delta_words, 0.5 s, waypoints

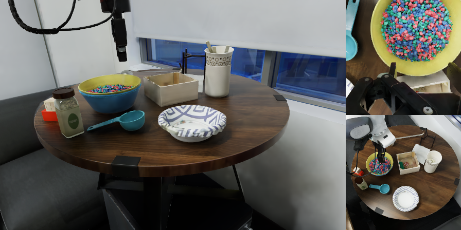R -144 114 633, 0 100 0, -27 1 96, 74. Camera 258, -1 42 91, 100 3 0

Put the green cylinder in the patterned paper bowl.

R right 96 down 69 away 42 tipnear 3 ccw 13 tipleft 5 open 1
